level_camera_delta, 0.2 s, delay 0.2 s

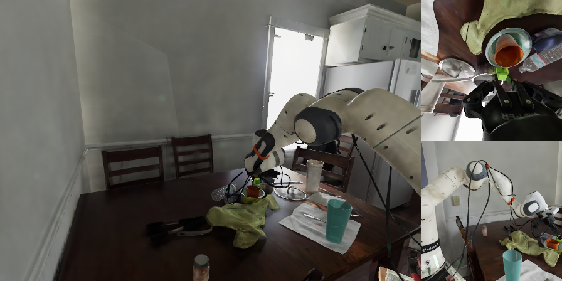R 276 450 1091, 11 86 50, -98 2 18, 31. Camera 586, 1 21 98, 100 -3 0

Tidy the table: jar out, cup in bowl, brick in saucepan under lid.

R540499558506476501469
